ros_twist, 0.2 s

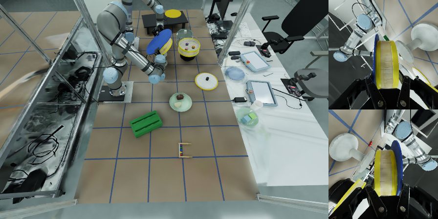R 397 -75 221, 0 100 0, -55 0 83, 73. L 395 121 224, 1 -100 0, 55 1 -83, 73. Camera 424 -1125 998, 0 49 -87, 100 -1 -1

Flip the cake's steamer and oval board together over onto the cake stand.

right_twist: {linear: {x: 0.000, y: 0.000, z: 0.035}, angular: {x: 0.00, y: -0.75, z: -0.01}}
right_gripper: {position: 0.032}
left_twist: {linear: {x: 0.000, y: 0.000, z: 0.037}, angular: {x: 0.01, y: -0.76, z: 0.00}}
left_gripper: {position: 0.032}
